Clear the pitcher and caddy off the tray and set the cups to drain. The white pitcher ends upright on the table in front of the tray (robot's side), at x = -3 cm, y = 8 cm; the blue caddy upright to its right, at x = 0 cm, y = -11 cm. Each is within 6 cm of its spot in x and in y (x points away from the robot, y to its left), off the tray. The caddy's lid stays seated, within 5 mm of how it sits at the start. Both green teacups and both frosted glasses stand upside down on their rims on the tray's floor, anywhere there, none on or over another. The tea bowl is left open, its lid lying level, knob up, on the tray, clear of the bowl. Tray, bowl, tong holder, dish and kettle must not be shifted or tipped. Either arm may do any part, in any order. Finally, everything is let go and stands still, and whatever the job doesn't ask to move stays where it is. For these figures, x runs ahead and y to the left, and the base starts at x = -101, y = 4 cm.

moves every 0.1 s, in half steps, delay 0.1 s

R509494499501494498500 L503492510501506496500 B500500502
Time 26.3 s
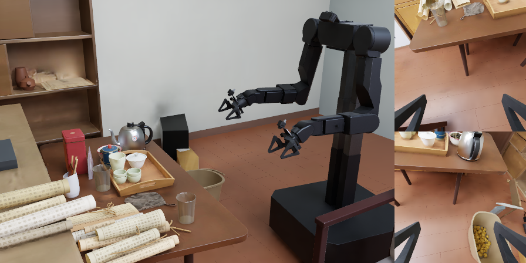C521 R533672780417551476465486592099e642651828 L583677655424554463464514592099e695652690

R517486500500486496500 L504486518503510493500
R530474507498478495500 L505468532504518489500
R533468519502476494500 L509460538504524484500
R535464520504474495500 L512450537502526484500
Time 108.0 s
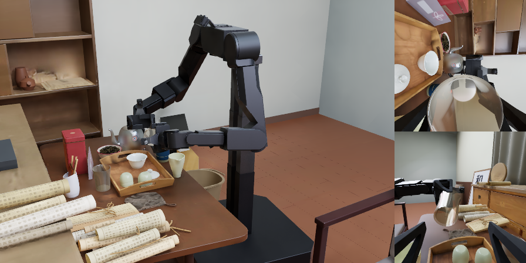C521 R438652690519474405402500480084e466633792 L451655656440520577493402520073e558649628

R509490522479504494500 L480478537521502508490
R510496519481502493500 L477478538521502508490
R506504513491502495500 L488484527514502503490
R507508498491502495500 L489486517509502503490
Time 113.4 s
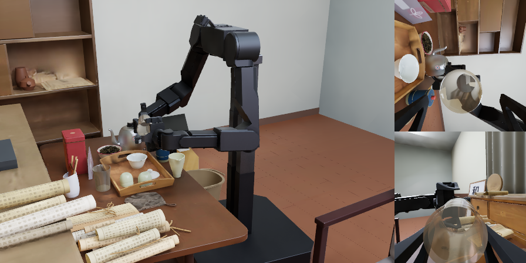C521 R442651682512465407401505486061e471639787 L445651659441509580498401510094e551650631

R476510523534514496490 L471502487460506500500
R468516518536514496490 L460510487463506497500
R469518514534512496490 L454518487465506496500
R458520514534514496490 L443520487465504496500
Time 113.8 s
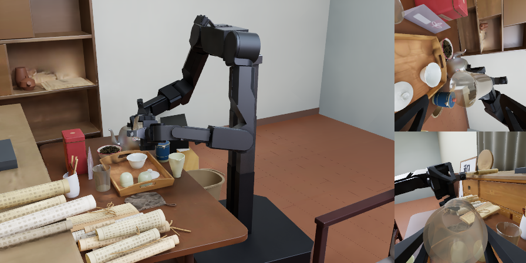C521 R436654684503490401401511496061e473637792 L438652656444531576498407537094e543648623

R450518513534514496490 L440528484466504494500
R446518518534512496490 L447528482466504494500
R440512518531512497490 L450530479464502493500
R442510517532514499490 L456530479462502492500
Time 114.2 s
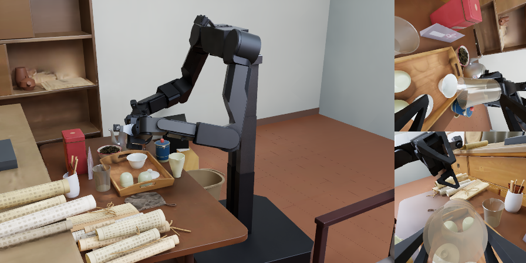C521 R427661686494516401402516508061e471635794 L426655654446550568498419558094e529644618

R451510516535514498490 L456528479462504492500
R456508516533512497490 L456524479462504492500
R452506514530510499490 L455526477460502492500
R447512516533512497490 L452530480464502493500
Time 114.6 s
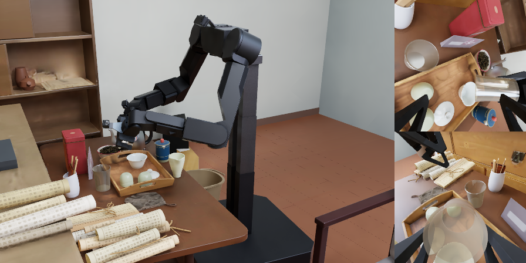C521 R418665688486541410403515521061e467633794 L416658650448568553497437578094e518638614

R444520518536512496490 L447532482466504494500
R452524514536512494490 L445536482464504493500
R455526511536514494490 L445532492464504493500
R466526506534512494490 L453530500464504493500
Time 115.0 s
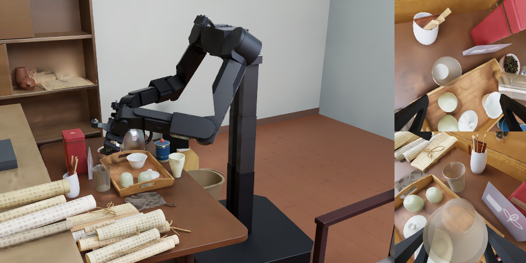C521 R407668693480564426407510534061e461631791 L406663644451581533497460592094e506631612

R475526497535510492490 L460532498462504492500
R478522496534512494490 L469532497462504492500
R480520497534512494490 L475532499462504492500
R491522496530510494490 L483532504470502493505
